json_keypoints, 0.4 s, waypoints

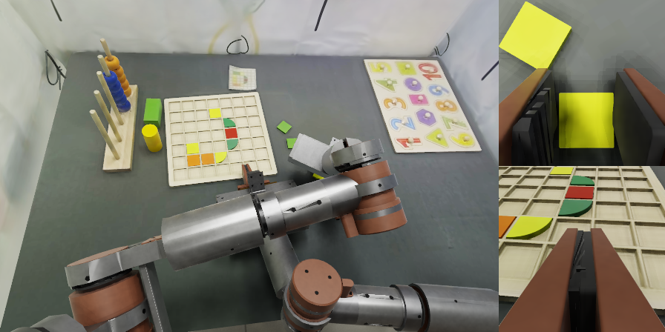R 466 98 28, 92 16 -37, 17 -99 0, 0. L 475 -62 19, 38 -22 -90, -50 -87 0, 25. Camera 205 163 564, 46 -12 -88, -8 -99 9
{"right": {"points": [355.7, 79.2, 72.8, 463.9, 108.0, 28.4, 467.3, 88.3, 28.5]}, "left": {"points": [429.4, -36.5, 126.7, 463.8, -81.7, 18.7, 486.2, -43.0, 18.8]}}

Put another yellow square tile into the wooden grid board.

{"right": {"points": [355.2, 79.2, 72.2, 463.1, 107.4, 26.6, 466.4, 87.7, 26.7]}, "left": {"points": [429.6, -35.4, 168.3, 464.9, -78.1, 60.1, 484.4, -44.2, 60.2]}}
